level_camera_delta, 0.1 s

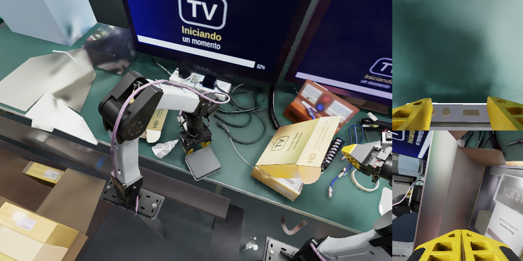R 424 532 285, -59 38 72, 48 87 -7, 0. L 0 727 404, 5 99 -16, 89 3 45, 49. Camera 750, 0 83 56, 100 0 0

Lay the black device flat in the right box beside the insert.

R500500500 L505496485499499498501
